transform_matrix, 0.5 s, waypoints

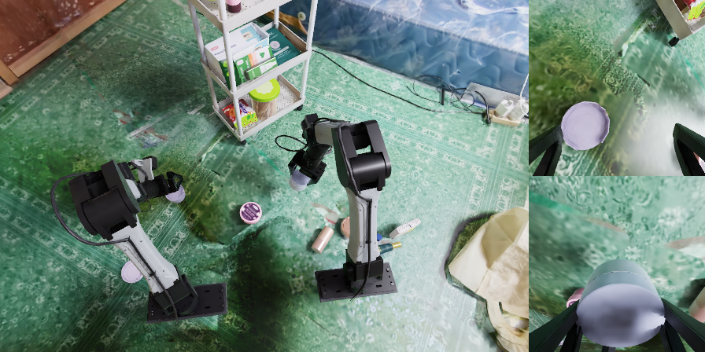R 365 -145 137, -7 25 -96, -62 -77 -16, 64. L 403 311 140, 60 -36 -71, -7 -91 41, 97. Camera -114 14 1070, 47 -3 -88, -11 -99 -2
right matrix: 0.781 -0.621 -0.071 0.365 -0.588 -0.768 0.255 -0.145 -0.213 -0.157 -0.964 0.137; gripper: 0.064
left matrix: 0.795 -0.065 0.602 0.403 0.200 -0.910 -0.363 0.311 0.572 0.410 -0.711 0.140; gripper: 0.097

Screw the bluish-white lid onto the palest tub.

right matrix: 0.806 -0.584 -0.094 0.360 -0.566 -0.808 0.164 -0.152 -0.172 -0.079 -0.982 0.127; gripper: 0.023
left matrix: 0.823 0.316 0.472 0.330 0.441 -0.879 -0.181 0.370 0.358 0.357 -0.863 0.120; gripper: 0.098
